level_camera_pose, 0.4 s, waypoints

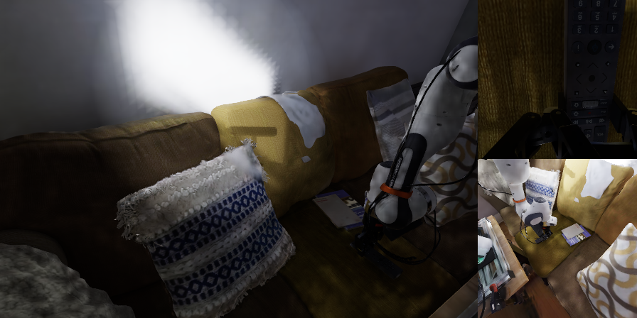R 507 798 649, 5 99 -13, -87 -2 -50, 45. Camera 999, 4 56 82, 100 -8 0
R627700412505599487413498450045

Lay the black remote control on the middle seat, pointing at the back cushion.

R627704415505599491414500449006
